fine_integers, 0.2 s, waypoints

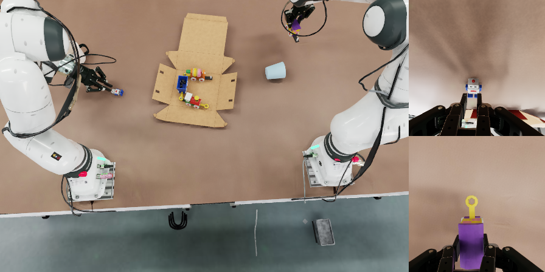R 595 -441 139, -3 -1 -100, 22 -97 1, 38. L 368 452 45, -20 -70 -69, 96 -28 0, 20. Camera -255 16 1139, 31 0 -95, -6 -100 -1
59477,-44076,13864,31104,3500,-450,3795,36823,45247,4527,20113,15149,-8669,1962

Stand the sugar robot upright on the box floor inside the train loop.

56415,-38268,14520,31199,3568,-127,39,36924,45225,4864,20077,15084,-8627,1924
